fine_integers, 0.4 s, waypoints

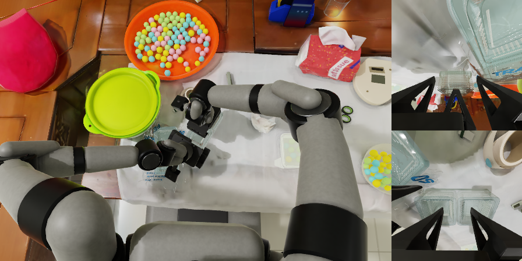R 356 4 55, 0 0 -100, 87 -48 0, 56. L 290 40 42, 43 -23 -87, 48 88 0, 89. Camera 86 -13 907, 28 5 -96, 4 -100 -4
35597,374,5522,27057,15945,-9,5647,29020,4030,4168,6608,25604,-1688,8927

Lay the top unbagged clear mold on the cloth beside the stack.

35594,396,5455,27043,15963,3,5754,29281,3882,4295,6551,25491,-1868,8927
